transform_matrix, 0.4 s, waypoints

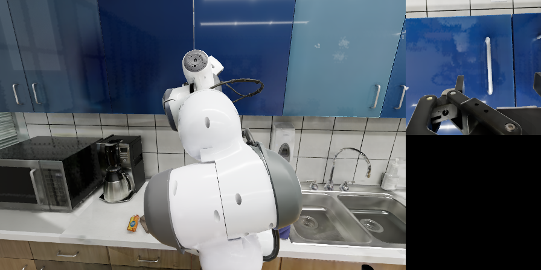R 458 94 693, 94 -1 -34, 1 100 0, 85. Camera -463 37 781, 95 6 -29, 7 -100 0
matrix: -0.343 0.012 0.939 0.458 0.007 1.000 -0.010 0.094 -0.939 0.003 -0.343 0.693; gripper: 0.085

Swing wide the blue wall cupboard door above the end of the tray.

matrix: -0.422 0.011 0.906 0.536 0.003 1.000 -0.011 0.093 -0.907 -0.001 -0.422 0.684; gripper: 0.036
